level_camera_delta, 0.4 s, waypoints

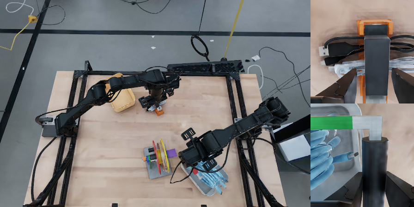R 176 891 186, -9 99 15, -56 -17 81, 20. L 7 978 455, -2 100 -1, 89 2 45, 34. Camera 1029, 0 91 42, 100 0 0

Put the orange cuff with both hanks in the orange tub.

R497484514500500500480 L500503501501500499473
